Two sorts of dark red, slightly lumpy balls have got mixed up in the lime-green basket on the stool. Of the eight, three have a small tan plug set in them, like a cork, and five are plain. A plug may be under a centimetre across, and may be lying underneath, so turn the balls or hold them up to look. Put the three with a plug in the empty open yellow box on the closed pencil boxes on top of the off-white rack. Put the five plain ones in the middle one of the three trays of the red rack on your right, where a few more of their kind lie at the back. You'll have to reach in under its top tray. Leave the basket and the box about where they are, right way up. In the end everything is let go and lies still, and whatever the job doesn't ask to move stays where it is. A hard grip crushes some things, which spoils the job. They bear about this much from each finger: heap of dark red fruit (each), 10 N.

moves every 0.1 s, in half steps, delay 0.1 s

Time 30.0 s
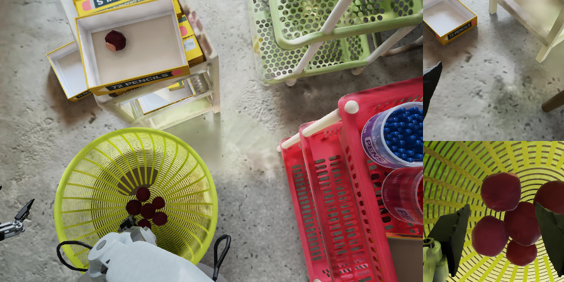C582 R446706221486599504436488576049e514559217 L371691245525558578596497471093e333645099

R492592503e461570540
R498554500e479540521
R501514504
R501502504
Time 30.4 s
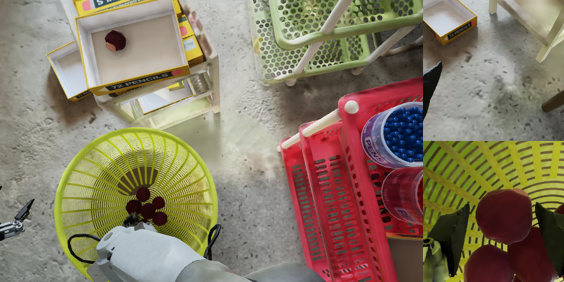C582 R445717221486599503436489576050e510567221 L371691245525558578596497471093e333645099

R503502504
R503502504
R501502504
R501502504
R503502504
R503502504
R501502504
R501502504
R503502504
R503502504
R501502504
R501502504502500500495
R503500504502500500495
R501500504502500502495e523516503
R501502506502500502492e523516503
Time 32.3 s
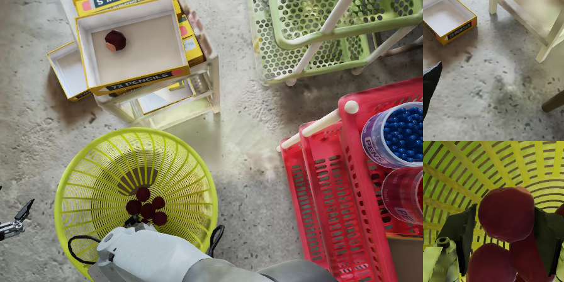C582 R446717221487599503436489576038e513568222 L371691245525558578596497471093e333645099

R499500504500500502495
hold
hold
hold
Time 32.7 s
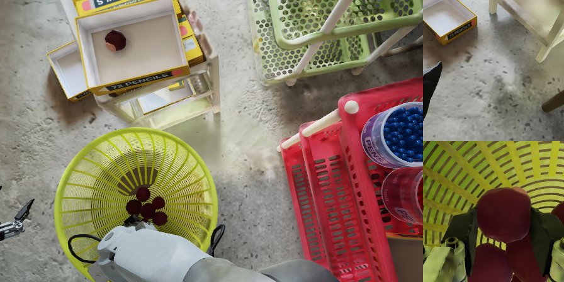C582 R445717221486599503436488576034e513568222 L371691245525558578596497471093e333645099

hold
R500500500500500500506
R500500500500500500506
hold
Re512510502
Re512510502
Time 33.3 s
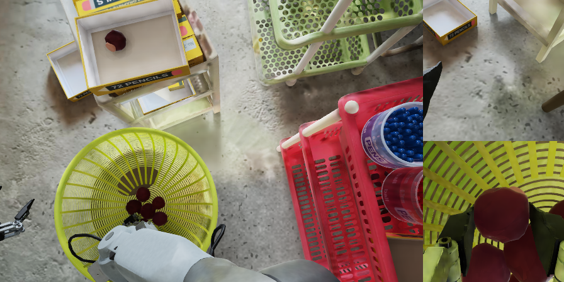C582 R445717222486599504436488576039e513569222 L371691245525558578596497471093e333645099

hold
hold
hold
R500500498500500500495
R500500498500500500495
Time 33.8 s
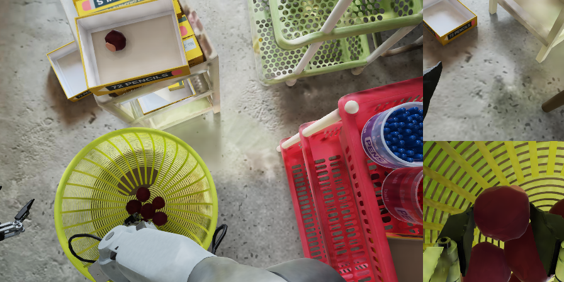C582 R445717222486599504436488576038e515570222 L371691245525558578596497471093e333645099

R500498498500500500492
R498498500500500500494e510508501
Re510508501
R499498504
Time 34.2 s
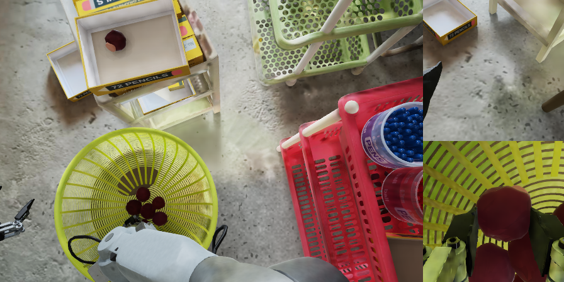C582 R446717221486599503436489576033e515570222 L371691245525558578596497471093e333645099

R499498504
R499498504
R499498504
hold
hold
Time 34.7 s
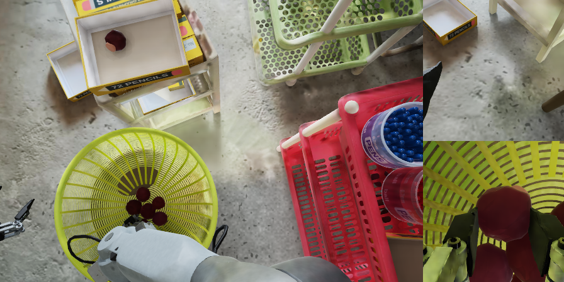C582 R445717221486599503436488576033e516570222 L371691245525558578596497471093e333645099

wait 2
R500498500e498498498
R496492499499504504500e497488496
R492482497495508509500e495472491
R488474500494512511500e492458485
R483464509496516515500e491448479
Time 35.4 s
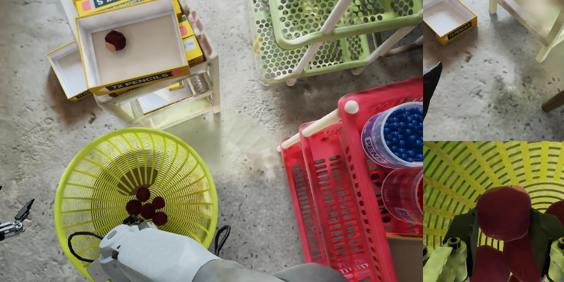C582 R443714221480598501441487580033e515565220 L371691245525558578596497471093e333645099

R478452517497522521500e490438471
R476440528498528525500e489430463
R473428548502534526500e488426457
R472414569506538529500e487424449
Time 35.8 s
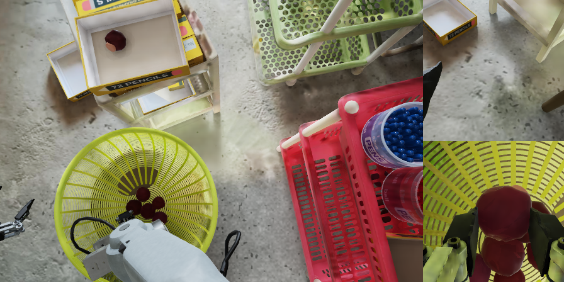C582 R436701227463593505462480590033e513552213 L371691245525558578596497471093e333645099

R474400589511544535500e486422443
R486384609515550536500e485424438
R500370625520552538500e486426433
R514356639526554539500e486432429
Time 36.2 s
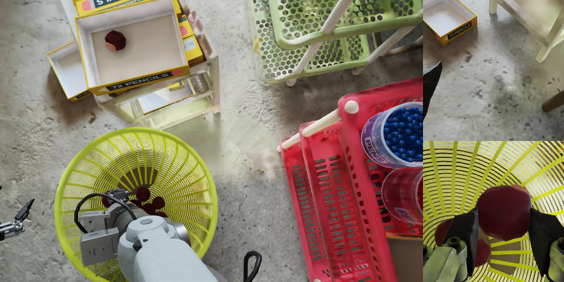C582 R431677249445578530503467594033e511538201 L371691245525558578596497471093e333645099

R535346642530554538500e486438429
R554338636531554536500e486444429
R570336623533552534500e488452431
R580342604533546532500e489460437
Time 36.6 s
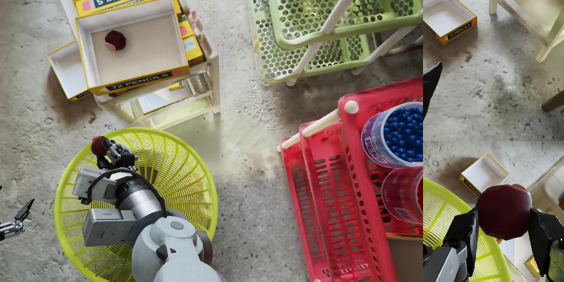C582 R440643279446552566549455575033e508527188 L371691245525558578596497471093e333645099

R583358581530540528500e490468445
R578380561526534523500e491474453
R560410540518526516500e493482465
R539448521511516508500e497490478
